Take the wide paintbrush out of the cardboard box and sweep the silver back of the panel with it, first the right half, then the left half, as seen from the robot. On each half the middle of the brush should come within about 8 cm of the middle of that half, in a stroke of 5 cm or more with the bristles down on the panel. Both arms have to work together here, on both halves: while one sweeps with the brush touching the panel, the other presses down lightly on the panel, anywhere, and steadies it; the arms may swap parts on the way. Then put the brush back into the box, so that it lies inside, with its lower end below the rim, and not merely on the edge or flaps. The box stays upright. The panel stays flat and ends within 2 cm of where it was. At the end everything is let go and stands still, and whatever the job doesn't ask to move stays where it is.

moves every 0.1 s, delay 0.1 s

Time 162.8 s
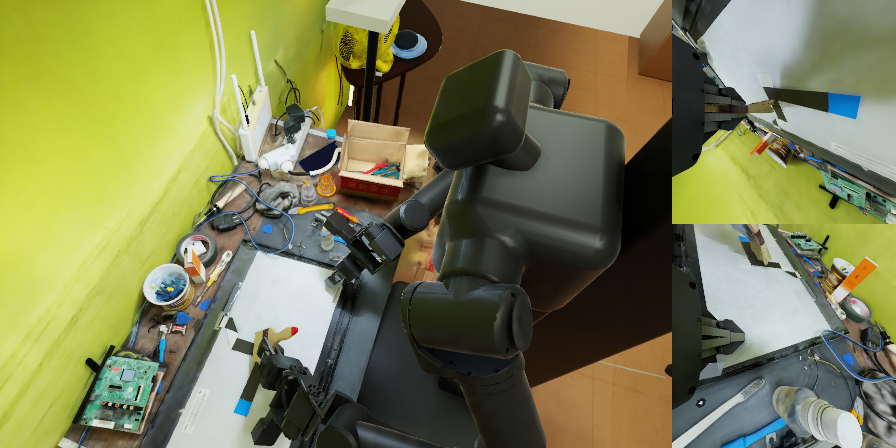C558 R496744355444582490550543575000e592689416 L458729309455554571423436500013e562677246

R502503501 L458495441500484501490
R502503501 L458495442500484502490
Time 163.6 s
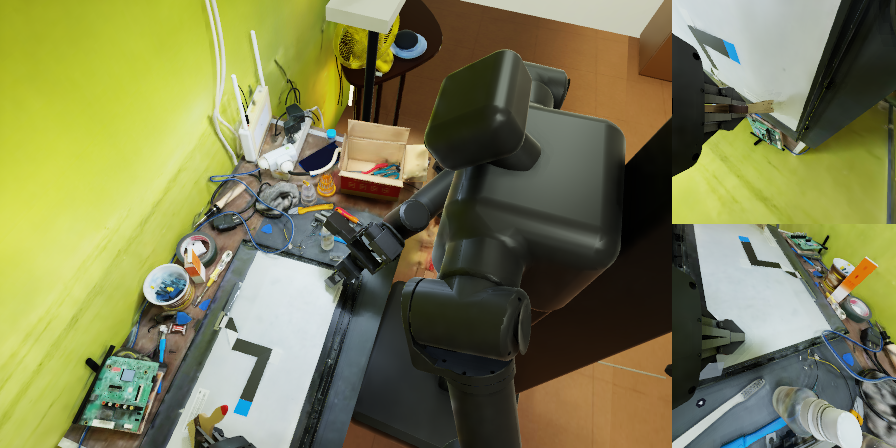C558 R496744355444582490550543575000e592689416 L429731265431555547429436471013e549678244

R502503501 L496514492
R502503501 L506510503e502505507
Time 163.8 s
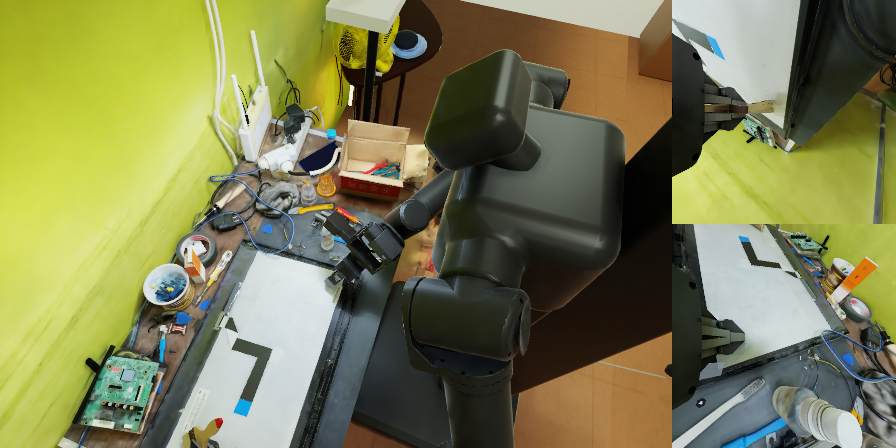C558 R496744355444582490550543575000e592689416 L427734261430555546429436469013e546678243

R502503501 L511506507e510505508
R502503501 L522505513
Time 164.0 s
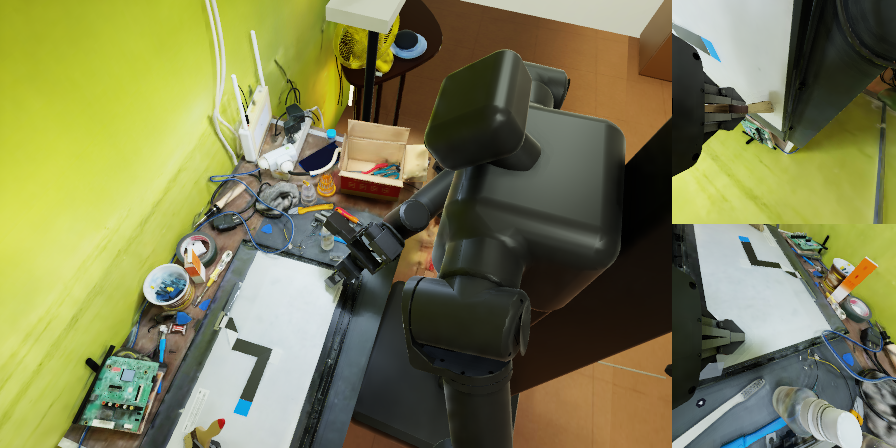C558 R496744355444582490550543575000e592689416 L428735261430554546430435469013e547679245

R502503501 L531505515
R502503501 L535504515
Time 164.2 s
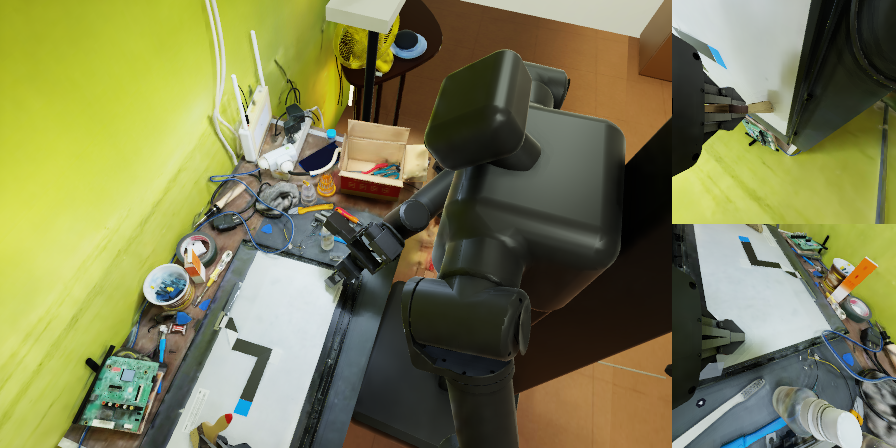C558 R496744355444582490550543575000e592689416 L432735264429553546431435469013e551680246

R502503501 L534504515
R502503501 L534504515
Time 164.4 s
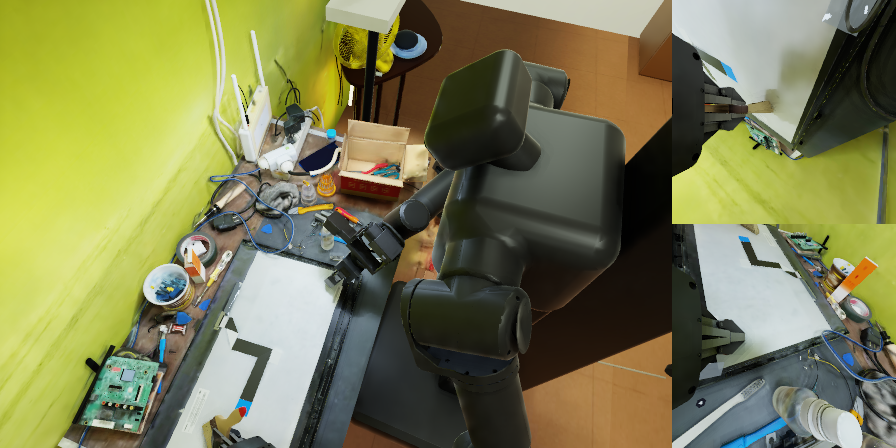C558 R496744355444582490550543575000e592689416 L438735267429553546431435469013e558679247

R502503501 L534504515
R502503501 L531504513
